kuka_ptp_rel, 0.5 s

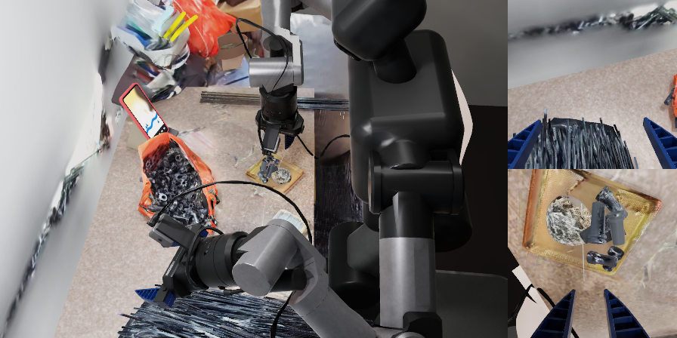R joints -89 -64 86 -136 95 -84 106, 226 -190 72, -3 -16 -99, 97 -23 1, 29. L joints -2 61 25 -132 -117 -70 -103, 440 316 235, 78 -23 -58, -26 -96 2, 102. Camera 203 860 1133, 6 -67 -74, -100 -8 -1

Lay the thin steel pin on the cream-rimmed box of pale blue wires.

R: PTP_REL {A1 -2.44, A2 1.00, A3 9.56, A4 -0.01, A5 4.67, A6 6.46, A7 2.24}
R: GRIP(12.1)
